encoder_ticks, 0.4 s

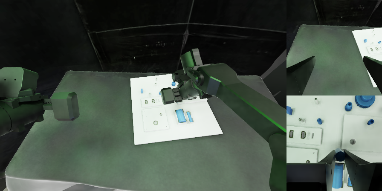R joints 14 120 102 -49 0 0, 483 -132 95, 38 10 -92, 24 -97 0, 14. L joints 1 70 74 -45 0 -1, 350 252 267, 74 1 -67, 2 -100 1, 86. Camera 175 -7 540, 57 6 -82, 5 -100 -4
2202,3414,3211,1491,2044,2043,14,2055,2845,2885,1534,2048,2040,86

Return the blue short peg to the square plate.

2145,3484,3253,1538,2044,2052,0,2055,2845,2885,1534,2048,2040,86
